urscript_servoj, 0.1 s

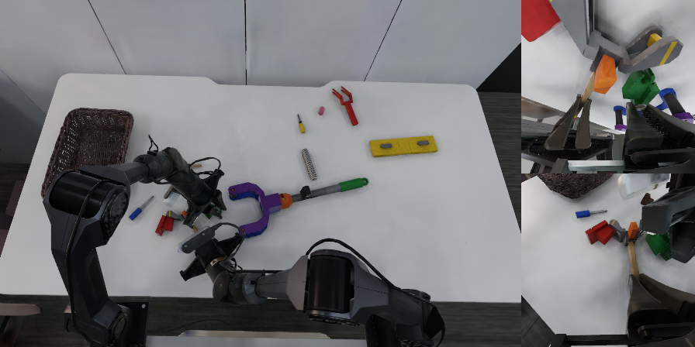R joints 81 131 -67 89 -33 -54, 185 137 26, 57 38 -73, 57 -82 2, 9. L joints -18 118 -59 -43 47 -48, 269 101 41, -22 -45 -86, 90 -45 0, 17. Camera -9 15 903, 41 -3 -91, -1 -100 3
servoj([1.4080, 2.2823, -1.1736, 1.5570, -0.5721, -0.9488]) # right
rq_move(231) # right
servoj([-0.3151, 2.0623, -1.0333, -0.7478, 0.8244, -0.8420]) # left
rq_move(210) # left

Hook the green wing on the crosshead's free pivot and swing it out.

rq_move(255) # right
servoj([-0.3008, 2.0706, -1.0405, -0.7436, 0.8310, -0.8524]) # left
rq_move(255) # left
